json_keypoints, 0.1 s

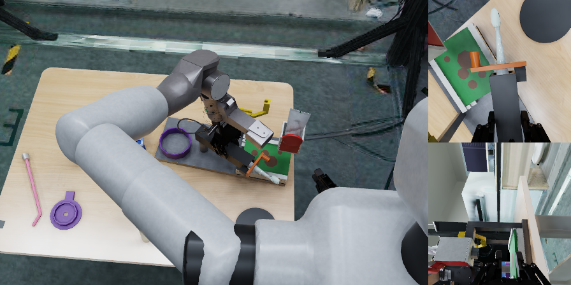R 375 -5 54, 88 48 1, 1 0 -100, 20. L 405 231 110, -12 -20 -97, -80 60 -2, 37. Camera -147 225 1115, 49 4 -87, 8 -100 0
{"right": {"points": [269.7, -62.6, 53.0, 374.8, -5.0, 73.7, 375.1, -5.1, 33.7]}, "left": {"points": [420.3, 254.7, 226.5, 382.3, 247.6, 109.3, 428.3, 213.5, 110.5]}}

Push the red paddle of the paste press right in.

{"right": {"points": [274.9, -39.8, 34.6, 380.7, 16.8, 54.9, 380.6, 16.9, 14.0]}, "left": {"points": [408.6, 259.9, 223.4, 371.2, 261.8, 105.9, 411.4, 221.5, 106.2]}}
